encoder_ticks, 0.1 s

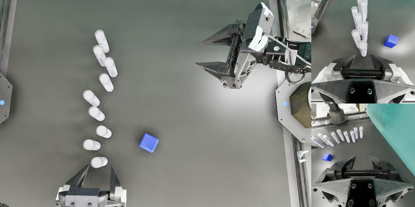R joints -17 -23 65 1 -12 -1, 103 -140 144, 26 82 -51, 95 -30 0, 50. L joints -44 40 -6 34 96 -140, -181 116 47, 78 -1 -63, -4 -100 -4, 52. Camera -137 -3 677, 21 -3 -98, 1 -100 4
1853,1792,2783,2061,1917,2036,50,1544,2498,1977,2438,3137,458,52

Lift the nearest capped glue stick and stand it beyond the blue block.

1853,1792,2783,2061,1917,2036,50,1567,2459,2023,2455,3104,453,46
